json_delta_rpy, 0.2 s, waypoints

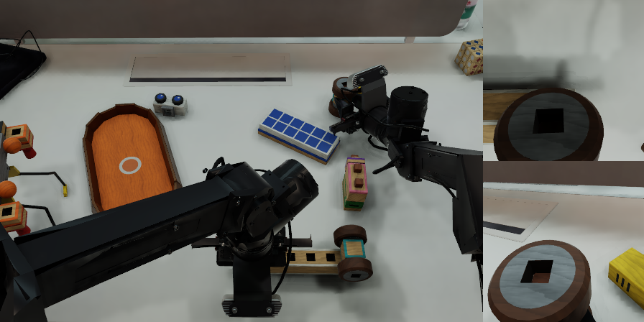R 668 -208 39, 87 41 -28, 43 -90 0, 31. L 305 -3 63, 24 -1 -97, 2 100 -1, 31. Camera -1 3 698, 61 1 -79, 0 -100 -2

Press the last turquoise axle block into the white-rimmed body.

{"right": {"position": {"x": 0.3, "y": 0.0, "z": 0.0}, "rotation": {"roll": 0.1, "pitch": 0.3, "yaw": 0.0}, "grip": 0.21}, "left": {"position": {"x": 0.7, "y": 0.3, "z": 0.9}, "rotation": {"roll": 0.1, "pitch": 0.2, "yaw": 0.2}, "grip": 0.26}}
